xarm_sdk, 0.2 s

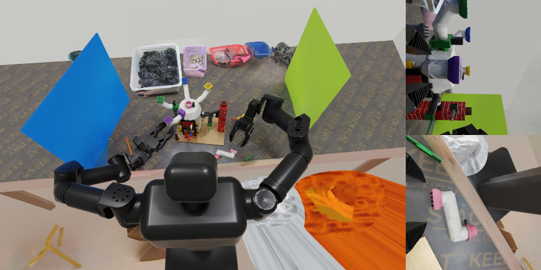R 400 -224 73, -44 30 -84, 52 85 3, 53. L 448 132 188, 73 -67 12, -68 -73 1, 40. Camera -167 -34 1178, 49 0 -87, -3 -100 -1
right.set_servo_cartesian([399.7, -224.2, 73.1, 178.1, -32.4, 149.4])
right.set_gripper_position(476)
left.set_servo_cartesian([447.7, 132.3, 188.0, 3.8, -82.9, 133.5])
left.set_gripper_position(360)

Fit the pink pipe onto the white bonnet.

right.set_servo_cartesian([396.6, -224.1, 66.5, 178.8, -31.5, 151.0])
right.set_gripper_position(485)
left.set_servo_cartesian([447.8, 132.2, 187.9, 4.3, -83.0, 132.9])
left.set_gripper_position(369)
